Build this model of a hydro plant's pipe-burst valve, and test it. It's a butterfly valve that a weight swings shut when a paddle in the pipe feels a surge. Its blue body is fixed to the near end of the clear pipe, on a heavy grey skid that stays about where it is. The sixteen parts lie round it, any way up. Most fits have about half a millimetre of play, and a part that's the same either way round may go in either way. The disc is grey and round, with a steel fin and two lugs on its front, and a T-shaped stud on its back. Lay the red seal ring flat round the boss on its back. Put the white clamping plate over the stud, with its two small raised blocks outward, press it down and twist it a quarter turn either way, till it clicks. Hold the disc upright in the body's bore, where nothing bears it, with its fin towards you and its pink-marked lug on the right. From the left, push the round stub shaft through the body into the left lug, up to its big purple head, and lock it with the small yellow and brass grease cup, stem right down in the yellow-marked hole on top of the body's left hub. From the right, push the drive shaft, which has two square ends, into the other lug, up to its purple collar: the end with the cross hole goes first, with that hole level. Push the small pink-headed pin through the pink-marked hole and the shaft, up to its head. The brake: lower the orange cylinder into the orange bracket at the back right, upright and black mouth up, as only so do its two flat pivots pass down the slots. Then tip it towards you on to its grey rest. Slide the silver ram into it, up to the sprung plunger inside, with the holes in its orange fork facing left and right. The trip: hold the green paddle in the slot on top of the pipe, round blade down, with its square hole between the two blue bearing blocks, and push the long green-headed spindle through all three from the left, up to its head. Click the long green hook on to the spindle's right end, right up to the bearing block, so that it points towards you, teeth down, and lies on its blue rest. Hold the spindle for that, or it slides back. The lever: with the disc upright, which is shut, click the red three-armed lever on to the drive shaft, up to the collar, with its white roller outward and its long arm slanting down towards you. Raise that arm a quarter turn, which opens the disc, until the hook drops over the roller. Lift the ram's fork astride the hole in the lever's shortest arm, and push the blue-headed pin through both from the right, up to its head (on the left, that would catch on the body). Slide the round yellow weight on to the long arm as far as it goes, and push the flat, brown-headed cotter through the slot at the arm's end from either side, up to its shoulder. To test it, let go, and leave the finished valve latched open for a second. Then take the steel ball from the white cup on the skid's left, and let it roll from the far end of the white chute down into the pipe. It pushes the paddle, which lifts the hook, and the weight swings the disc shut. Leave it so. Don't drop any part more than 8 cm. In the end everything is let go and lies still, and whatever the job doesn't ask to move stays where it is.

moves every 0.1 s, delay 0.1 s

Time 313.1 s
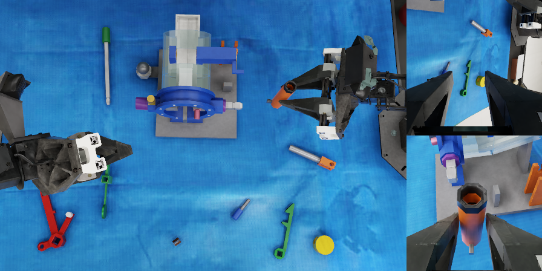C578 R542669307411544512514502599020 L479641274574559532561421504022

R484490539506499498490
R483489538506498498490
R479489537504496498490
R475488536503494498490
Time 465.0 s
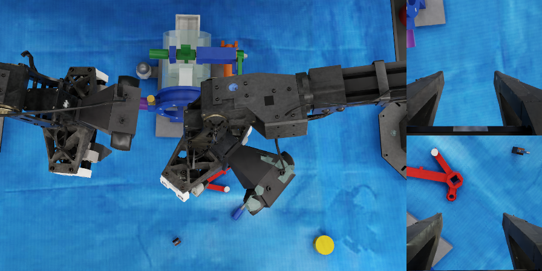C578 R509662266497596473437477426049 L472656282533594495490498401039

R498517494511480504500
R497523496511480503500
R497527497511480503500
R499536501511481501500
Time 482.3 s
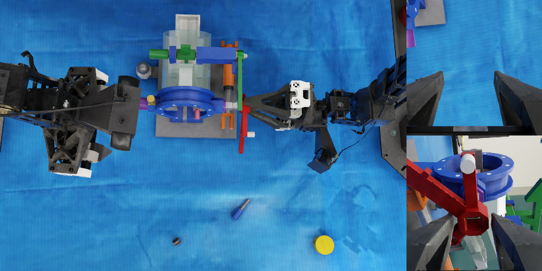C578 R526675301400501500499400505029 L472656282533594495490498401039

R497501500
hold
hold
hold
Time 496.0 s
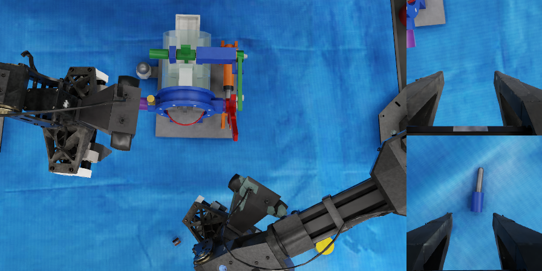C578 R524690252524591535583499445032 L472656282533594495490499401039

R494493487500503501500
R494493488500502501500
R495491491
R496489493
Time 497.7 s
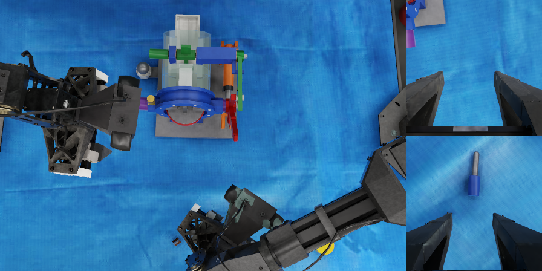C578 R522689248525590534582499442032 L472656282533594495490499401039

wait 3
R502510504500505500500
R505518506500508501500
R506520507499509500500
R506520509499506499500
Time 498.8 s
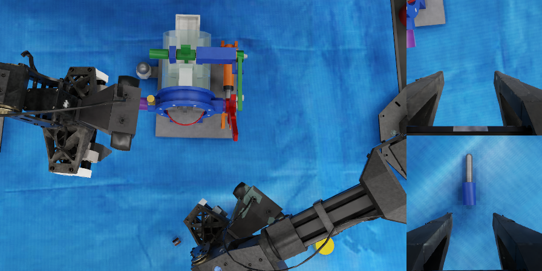C578 R524696249525592531576501436032 L472656282533594495490499401039

R504513508
R504513509
R504513509
R504512509
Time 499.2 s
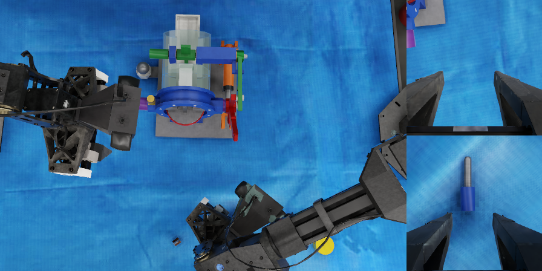C578 R525698249525592531577501436032 L472656282533594495490499401039

R503509507
R503509507
R503508507
R503507506
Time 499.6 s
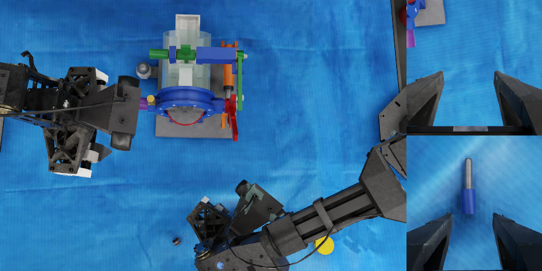C578 R525699250525592531576501436032 L472656282533594495490499401039

R503508507501502498469
R503508507501502498469
R502506505501501498483
R502506504500501498489
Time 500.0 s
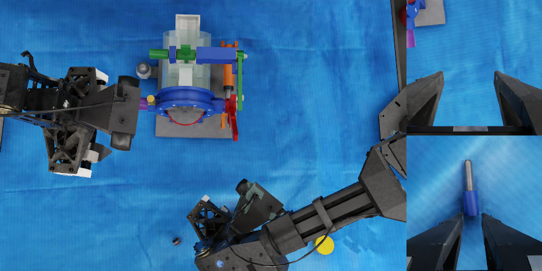C578 R525699250525592531576501435012 L472656282533594495490499401039

R502506504500501498489
R502506503500500498489
R502505503
R502505503
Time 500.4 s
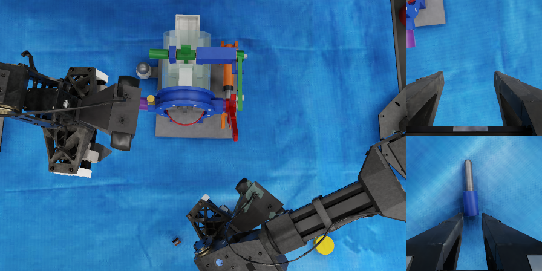C578 R525699251526592531576501434012 L472656282533594495490499401039

R502505503
R501504503
R502505503
R501504503
R502504503
R501504502
R501504502
R501504502
R501504502
R501504502
R501503501
R501503501
R501503501
R501503501
R501503501
R501503501
R501503501
R501503501
R501503501
R501503501
R501503501
R501503501
R501503501501500499514
R501503501501500499514
R501502501501500499511
hold
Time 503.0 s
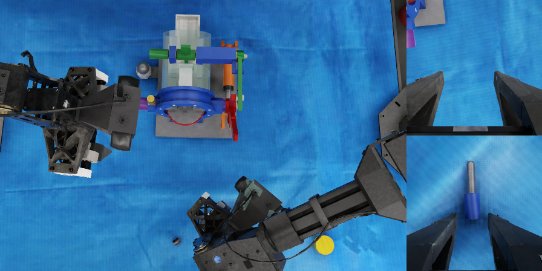C578 R526701252527591531575500434024 L472656282533594495490499401039

R500499498
R500499498
R500499497
R499500498
R500499498
R502498501502498498500
R503498504505497496500
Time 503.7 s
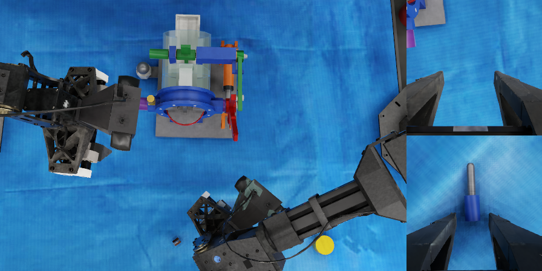C578 R526701252528591532575500434025 L472656282533594495490499401039

R504497505507496494500
R503497503506496495500
R501497501503497498500
R499497499
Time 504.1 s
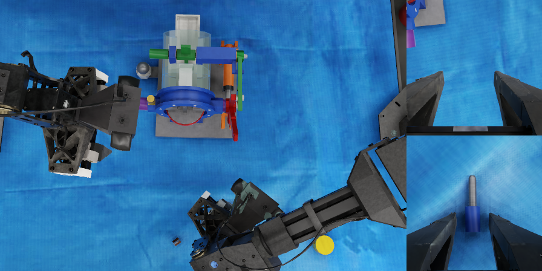C578 R528700254532586539577500437025 L472656282533594495490499401039

R499497498
R498497499
R498497498
R499498499
R499498498
R499498498
R499498498
R499498500
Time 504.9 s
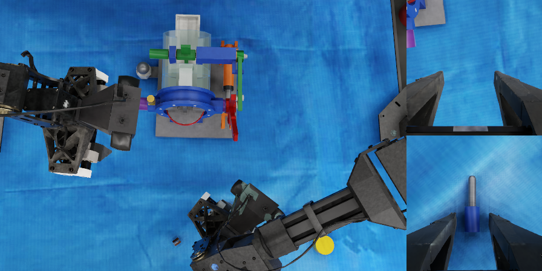C578 R528700254532586540578500437025 L472656282533594495490499401039

R499498500
R499498500
hold
hold
R499498500
R499498500
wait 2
R499499499
R498500498
R499500499500500500475
R500500499500500500475
R501501500500500499488
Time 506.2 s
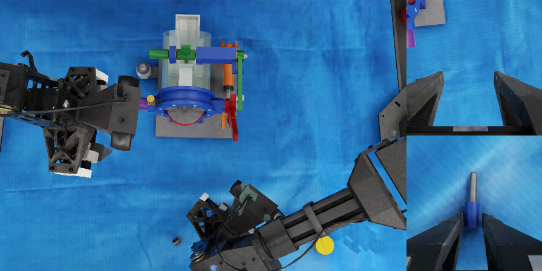C578 R527700254531586540578500438013 L472656282533594495490499401039

R501501500500500499489
R501501500500500500489
R502502500
R501502500
R501502501
R502502501
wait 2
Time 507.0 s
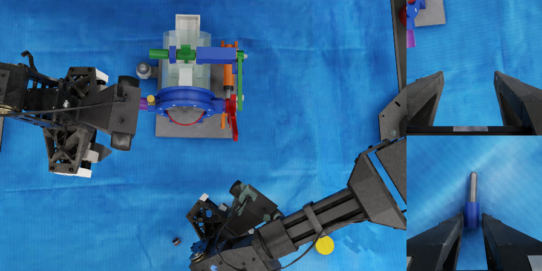C578 R527700253531586540578500438012 L472656282533594495490499401039

hold
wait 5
R500501500500500500514
R500501500500500500508
R500500500500500500505
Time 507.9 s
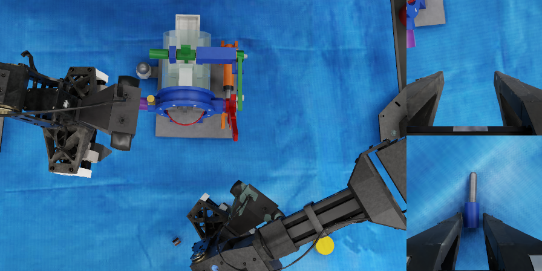C578 R527700254531586540578500438018 L472656282533594495490499401039

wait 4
R499501500
R500502500
R500503500
R500504500
R500503500
R501503500
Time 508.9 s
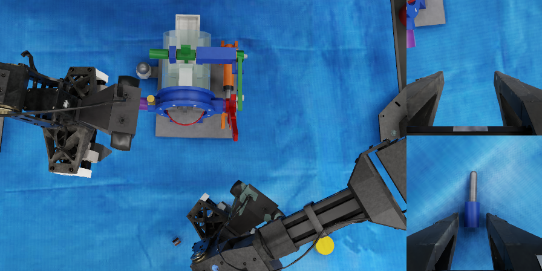C578 R527700254531586540578501438020 L472656282533594495490499401039

R501503500500501499480
R501503500500501499480
R500503501501501499489
R500503501501500499489
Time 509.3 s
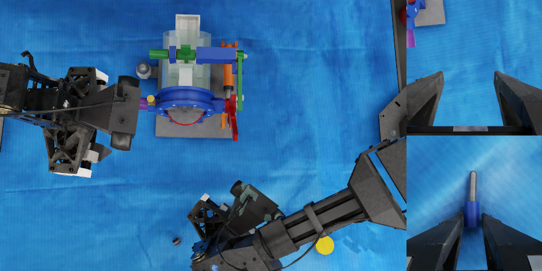C578 R527700253531586539578500438012 L472656282533594495490499401039

R500503501500500500489
R499503500
R499502500
hold
hold
hold
hold
R500502500
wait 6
R501488503501498499490
R503474506501497498490
R507473514503490495490
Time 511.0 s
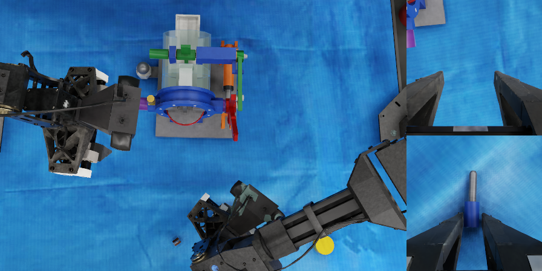C578 R528700254532585541579500438012 L472656282533594495490499401039

R510474521503485494490
R513479525505482492490
R513482525505481492490
R512484524505481492490
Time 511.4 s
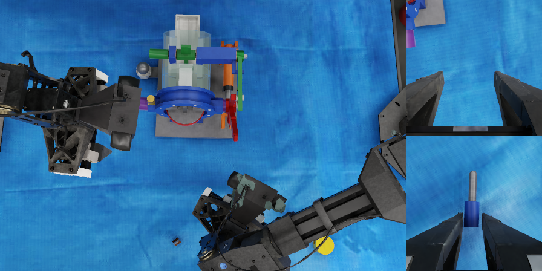C578 R531695260533581549587495451012 L472656282533594495490499401039

R511485521505480492490
R509486518504480493490
R508487516504479493490
R507488514504479493490
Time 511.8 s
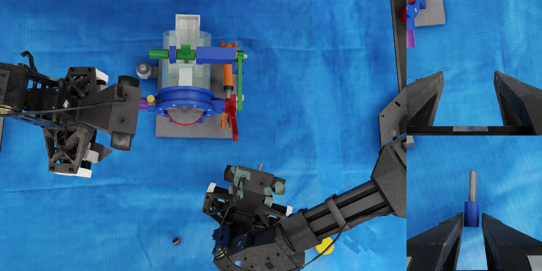C578 R535693268528574562595484474012 L472656282533594495490499401039

R505489512505479493490
R504490511505479493490
R503490510504479493490
R502491509504479493490
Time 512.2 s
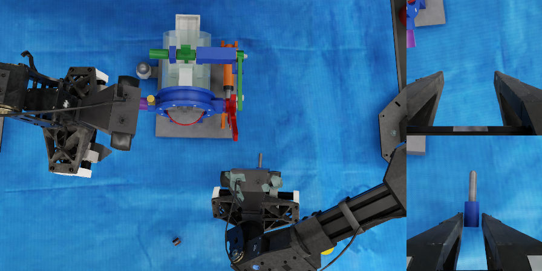C578 R537692273520567571597474498012 L472656282533594495490499401039

R501491509505480493490
R501491510505480493490
R501489511506480493490
R502489513506480492490
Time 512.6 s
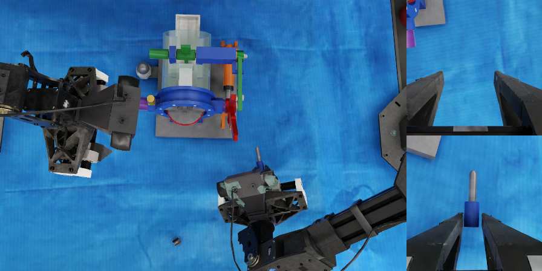C578 R537692276509562578591463519012 L472656282533594495490499401039

R502489516507480492490
R501488517507481492490
R501488518507481491490
R501489517506481491490
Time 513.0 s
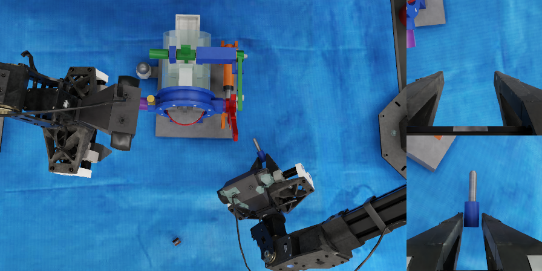C578 R538690281497555583579450536012 L472656282533594495490499401039

R502490516506481491490
R501491514506480491490
R501492512506480491490
R501493511505480491490
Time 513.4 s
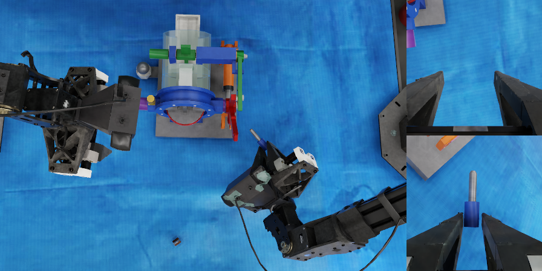C578 R538689287485551585562438548012 L472656282533594495490499401039

R501493509505481491490
R501495509506481490490
R501495508507481490490
R502496508507481491490
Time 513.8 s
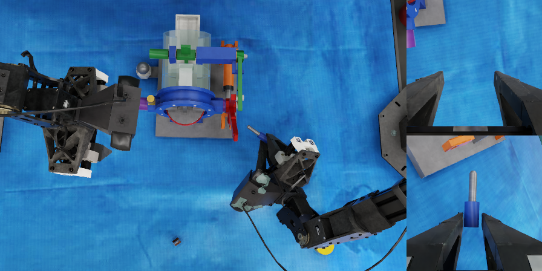C578 R538689290472548583541428556012 L472656282533594495490499401039

R502496508507481491490
R501497508507481490490
R501498508507481490490
R501499509507481491490
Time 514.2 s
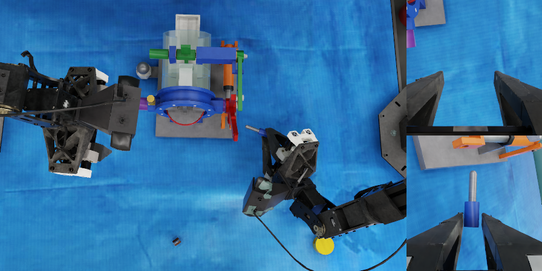C578 R538689292460546579518419556012 L472656282533594495490499401039

R501499511508481491490
R501498509505488495490
R498497507503494498490
R495497506502497499490
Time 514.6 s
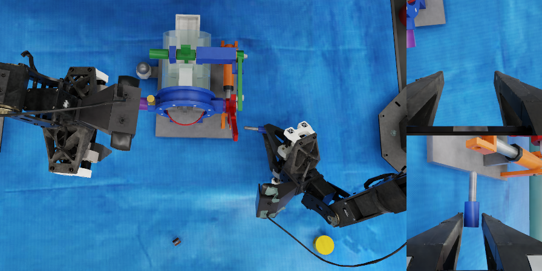C578 R538690294450545574500415552012 L472656282533594495490499401039

R494497506502498499490
R494497505
R494498504
R493498502
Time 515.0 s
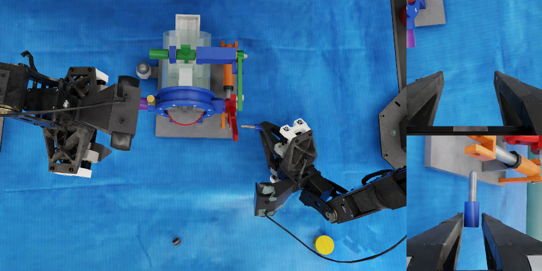C578 R536690295448545573497414551012 L472656282533594495490499401039

R495498502
R497498502
R499499502
R499499502
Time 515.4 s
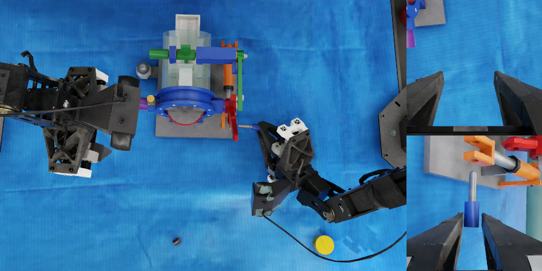C578 R535690295448545573497414551012 L472656282533594495490499401039

R499499502
R498498502
R499499502
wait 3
R498500500
R497500500
R496501501
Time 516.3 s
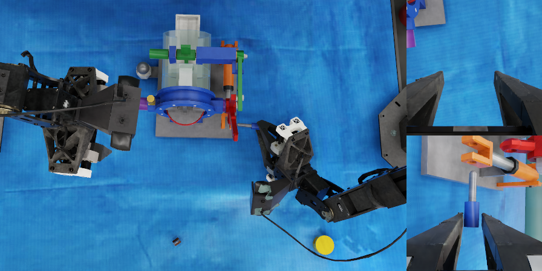C578 R535689295448544573497414551012 L472656282533594495490499401039

R495501500
R496501500
R498500499
hold
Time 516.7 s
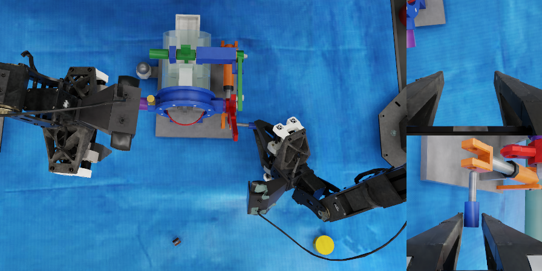C578 R534690296448544573498414550012 L472656282533594495490499401039

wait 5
R498500499
R496500499
R495500499500501501490
R496500500
R496501501
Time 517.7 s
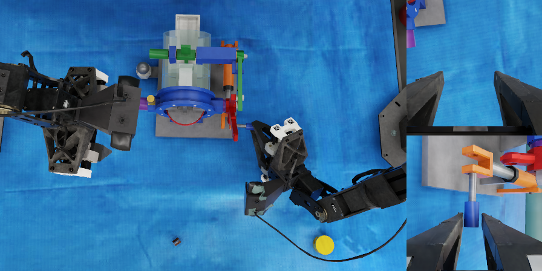C578 R532689295448544573498414551012 L472656282533594495490499401039

R496500501
R497500500
hold
hold
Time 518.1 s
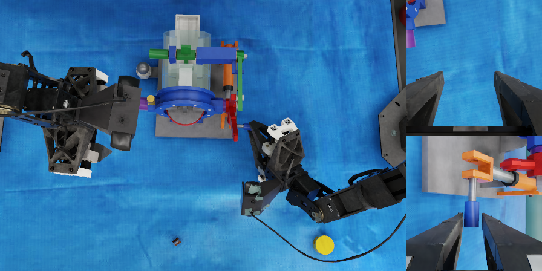C578 R531690295448544573499414551012 L472656282533594495490499401039

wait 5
R501496501
R501493501500499500490
R501488502500498501490
R501485503499497502490
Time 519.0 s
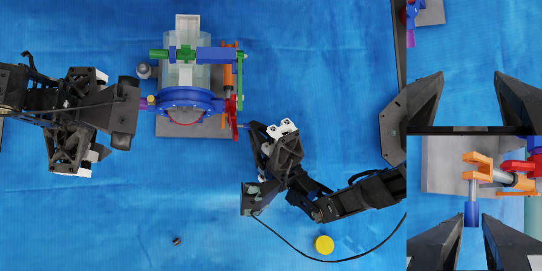C578 R531689295448544573498413550012 L472656282533594495490499401039

R503486503
R503487503
R503490503
R503491503
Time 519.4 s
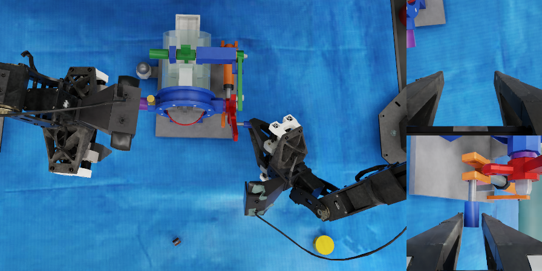C578 R531685295446543572498414550012 L472656282533594495490499401039

R503492503
R503492503
R503492503
R502492503
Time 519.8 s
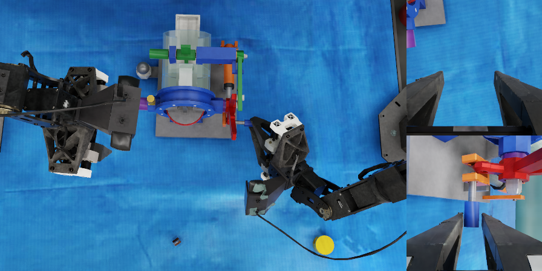C578 R531683295446544572497414550012 L472656282533594495490499401039

R502493503
R501494503
R501495503
R501495503
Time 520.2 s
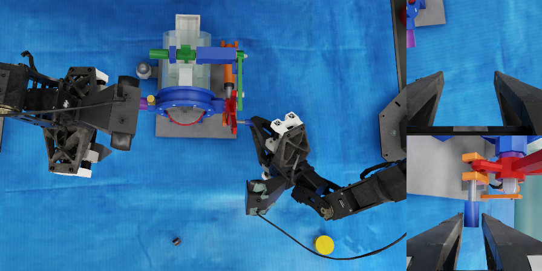C578 R531682295446544572497414550012 L472656282533594495490499401039

R501495503
R502495503
R501497502
R501499502
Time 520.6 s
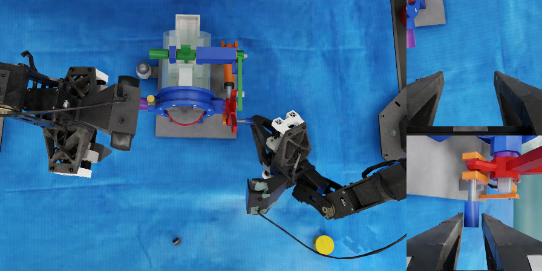C578 R531681296446544572498414551012 L472656282533594495490499401039

R501500502
hold
hold
hold
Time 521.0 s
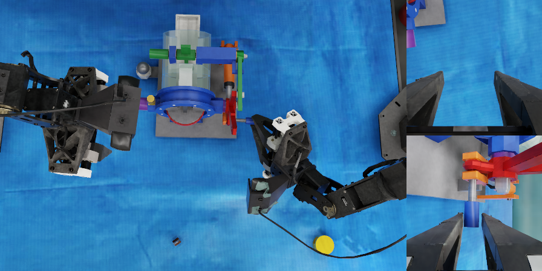C578 R531680296445543572498414551012 L472656282533594495490499401039

hold
hold
hold
R499501500500501499508
R499501500
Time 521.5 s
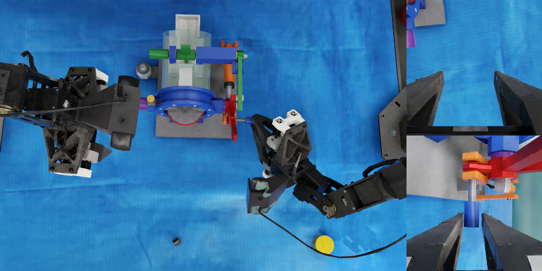C578 R531680296446544572498414551012 L472656282533594495490499401039

R497501500
R494500498
R493500497
R493500497
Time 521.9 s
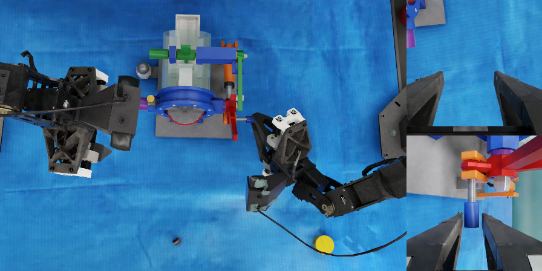C578 R531681297447544572498414551013 L472656282533594495490499401039

R494501497
R494501496
R494501497
R495501497
R495501497
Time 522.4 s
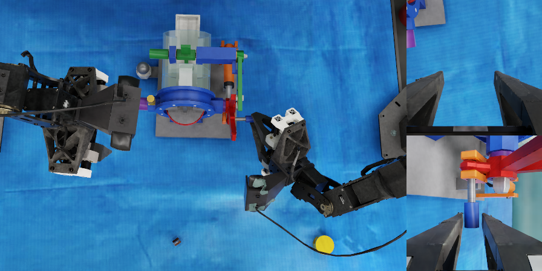C578 R531681297447544573498414551013 L472656282533594495490499401039

R496500497
R496500497
R498500498
hold
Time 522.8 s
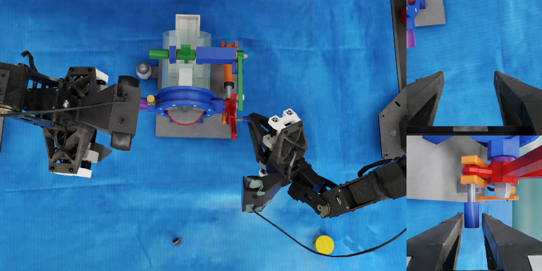C578 R530681297447544573498414550013 L472656282533594495490499401039

R500500498
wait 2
R498499498
R496500498
R494500498
R494500498
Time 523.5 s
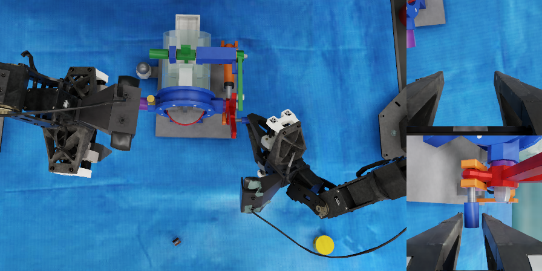C578 R529680296447544573498414550013 L472656282533594495490499401039

R494500499
R494500499
R493500499
R492499499
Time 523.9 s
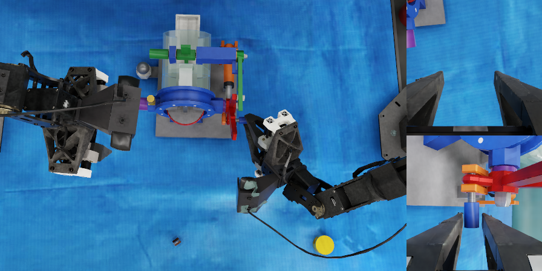C578 R528681296447544573497414550013 L472656282533594495490499401039

R492498499
R493498499
R494498499
R498499499
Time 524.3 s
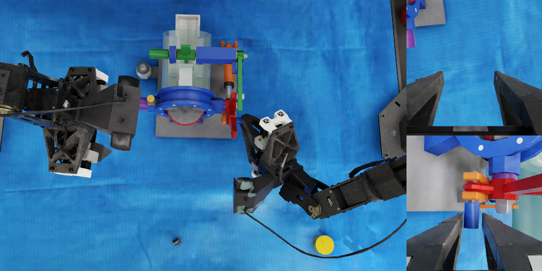C578 R526681296447544573497414550013 L472656282533594495490499401039

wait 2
R498499500
R497499500
R497500500
R498500500
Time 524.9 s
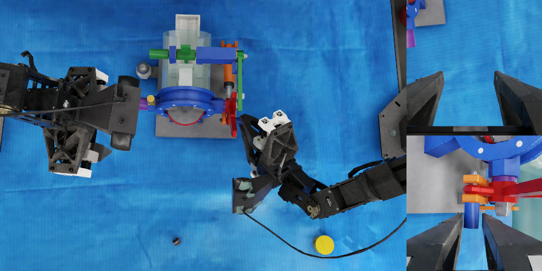C578 R526681296447544572497414550013 L472656282533594495490499401039

R498499500
R498499500
R498500500
R498499500
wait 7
R499500500500500500490
R500500501
R499500501500500500514
R500500501500500500509
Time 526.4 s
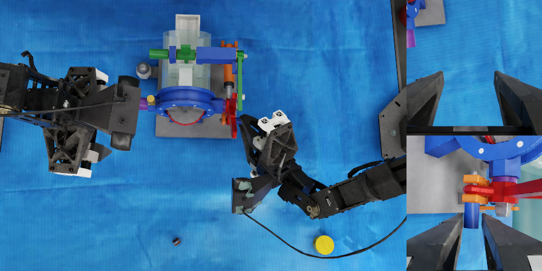C578 R525681296447544572497414550013 L472656282533594495490499401039

R500500501500500500505
R502501500
R502501500
R502501500
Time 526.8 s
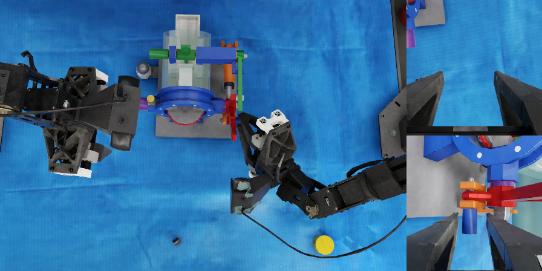C578 R525680296446544572497414550021 L472656282533594495490499401039

R503502501
R502501500
R509496491500500499534
R515491481499500499534
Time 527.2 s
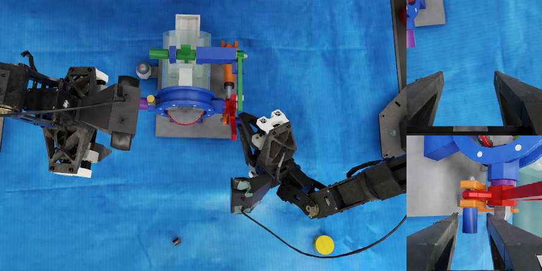C578 R525681296447544572497414551027 L472656282533594495490499401039

R521491470493501497521
R525495465488503494500
R518498476490503496500
R516499475487504496500
